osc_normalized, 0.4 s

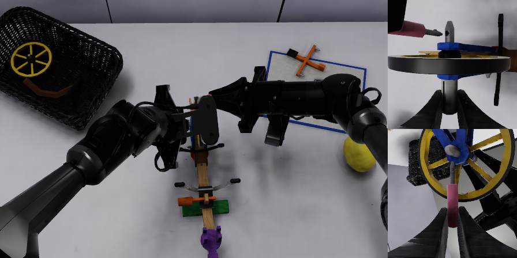R 418 -21 178, 16 92 -37, -93 27 26, 8. L 393 47 125, 46 -21 -86, -89 -11 -45, 13. Camera 28 14 931, 40 0 -92, 1 -100 0

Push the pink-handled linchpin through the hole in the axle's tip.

[-0.001, -0.003, -0.009, 0.000, 0.000, 0.000, 1.00, 0.002, 0.000, 0.000, 0.001, -0.004, -0.003, 1.00]
